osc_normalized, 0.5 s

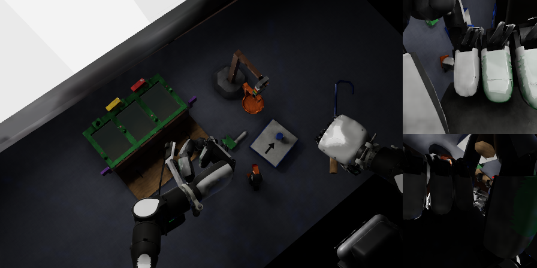R 240 -206 89, -4 25 -97, -100 -7 3, 20, tips 30 95 69, 32 49 73, 19 75 5, 35 73 -7, 50 72 -24. L 458 27 92, 50 -34 -79, -49 -87 7, 29, tips 39 -105 66, 38 -51 69, 19 -76 8, 34 -74 -5, 46 -74 -24. Camera 274 178 1218, 17 -14 -97, -62 -78 0

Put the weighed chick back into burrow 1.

[0.000, 0.000, 0.000, 0.000, 0.000, 0.000, 1.00, 0.000, 0.000, 0.000, 0.000, 0.000, 0.000, 0.000, 0.000, 0.000, 0.000, 0.000, 0.000, 0.000, 0.000, 0.000, 0.060, 0.432, -0.040, 0.042, 0.011, 0.373, 1.00, 0.000, 0.000, 0.000, 0.000, 0.000, 0.000, 0.000, 0.000, 0.000, 0.000, 0.000, 0.000, 0.000, 0.000, 0.000]
